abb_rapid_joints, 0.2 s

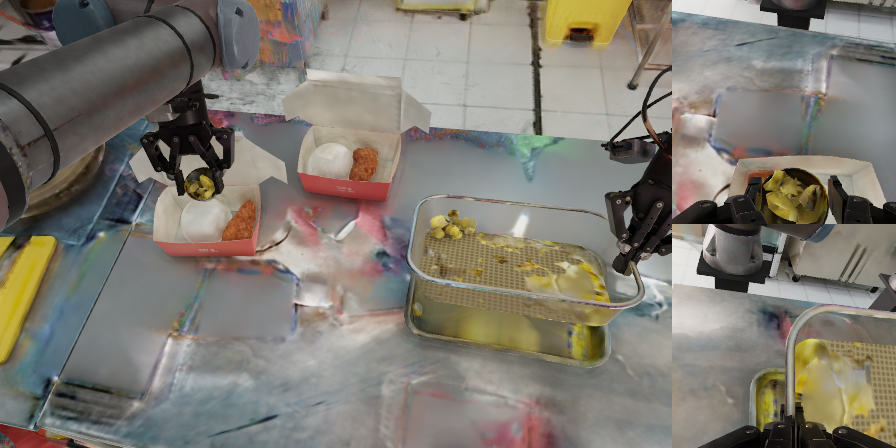R joints 75 -68 92 -74 -83 -14, 448 -252 152, -58 28 -76, 13 96 26, 4. L joints 86 -70 92 -86 -96 -13, 490 376 155, -43 -8 -90, -19 98 0, 56. Camera 71 5 769, 52 19 -83, 20 -97 -9
T_ROB_R: MoveAbsJ [75.2,-68.4,92.4,-73.5,-82.9,-14.3], vmax, fine, tool0;
T_ROB_R: g_MoveTo 3.8;
T_ROB_L: MoveAbsJ [86.1,-70.3,92.1,-85.9,-96.4,-12.5], vmax, fine, tool0;
T_ROB_L: g_MoveTo 56.3;

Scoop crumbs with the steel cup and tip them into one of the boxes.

T_ROB_R: g_MoveTo 0.0;
T_ROB_L: g_MoveTo 16.7;
